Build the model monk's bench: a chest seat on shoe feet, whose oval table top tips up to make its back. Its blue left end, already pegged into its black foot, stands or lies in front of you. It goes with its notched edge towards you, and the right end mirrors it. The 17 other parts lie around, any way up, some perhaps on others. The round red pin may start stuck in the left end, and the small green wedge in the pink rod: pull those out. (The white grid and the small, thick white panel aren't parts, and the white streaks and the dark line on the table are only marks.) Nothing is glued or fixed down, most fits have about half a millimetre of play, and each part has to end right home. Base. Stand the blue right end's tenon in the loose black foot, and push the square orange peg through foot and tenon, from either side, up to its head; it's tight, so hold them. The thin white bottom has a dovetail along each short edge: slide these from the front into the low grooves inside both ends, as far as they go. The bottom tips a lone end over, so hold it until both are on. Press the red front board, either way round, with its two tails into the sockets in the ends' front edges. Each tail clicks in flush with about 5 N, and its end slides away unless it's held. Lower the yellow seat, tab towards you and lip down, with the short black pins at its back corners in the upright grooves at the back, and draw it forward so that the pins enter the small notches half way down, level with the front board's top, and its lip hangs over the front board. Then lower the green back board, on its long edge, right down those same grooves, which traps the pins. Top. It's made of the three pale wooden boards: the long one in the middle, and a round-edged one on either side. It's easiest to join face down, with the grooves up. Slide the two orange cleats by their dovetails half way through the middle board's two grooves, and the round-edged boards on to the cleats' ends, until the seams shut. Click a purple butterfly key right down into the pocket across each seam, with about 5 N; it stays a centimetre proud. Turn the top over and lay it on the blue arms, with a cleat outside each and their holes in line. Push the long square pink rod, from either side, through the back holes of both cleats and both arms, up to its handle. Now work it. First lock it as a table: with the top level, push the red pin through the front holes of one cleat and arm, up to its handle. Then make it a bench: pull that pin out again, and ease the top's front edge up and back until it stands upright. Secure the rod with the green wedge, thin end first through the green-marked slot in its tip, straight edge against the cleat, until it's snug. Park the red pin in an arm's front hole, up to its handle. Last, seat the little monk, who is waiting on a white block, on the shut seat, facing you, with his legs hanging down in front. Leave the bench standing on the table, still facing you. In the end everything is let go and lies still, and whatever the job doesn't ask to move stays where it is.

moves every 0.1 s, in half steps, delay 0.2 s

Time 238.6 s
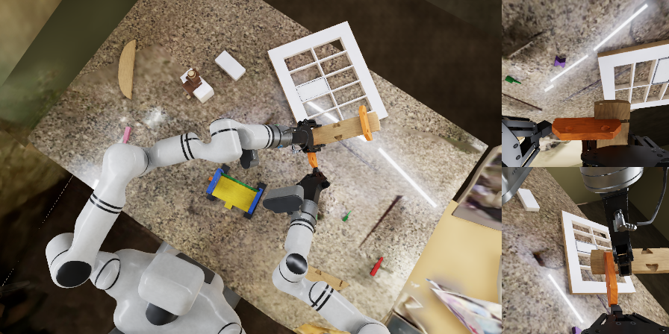C583 R551743283530563571582445514000e566680190 L554739306574566514483498599050e440687280

R496502513
R498500511
R498502511
R496502513
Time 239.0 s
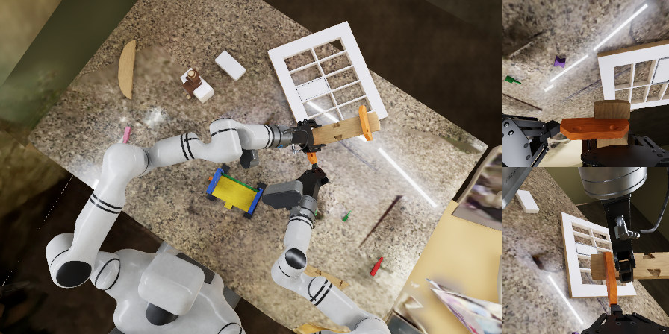C583 R551743286530563571582445514000e565681192 L554739306574566514483498598050e440687280

R494502513
R494500513
R496500513
R498502511
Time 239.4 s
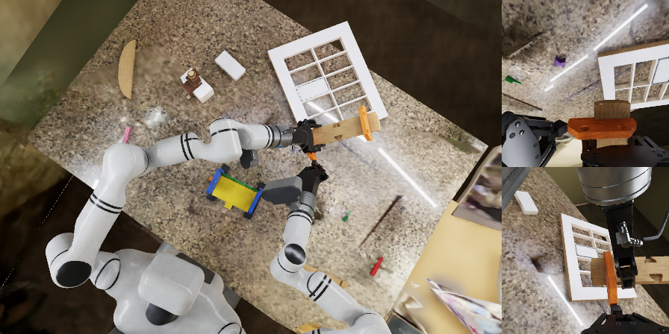C583 R550743288530563571582445514000e565681194 L554739306574566514483498599050e440687280

R496502513
R495502514
R494502513
R495502506
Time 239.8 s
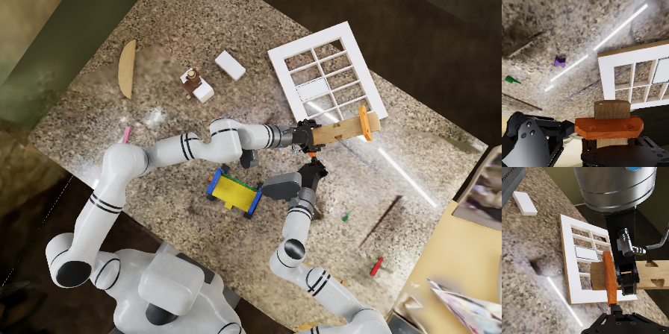C583 R550743291530563571582445514000e564682196 L554739306574566514483498599050e440687280

hold
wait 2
R503502476499500499540 L489502485499508504490
R506504452500500497540 L477504472497514506490
R507498450495488490540 L472504472498516509490
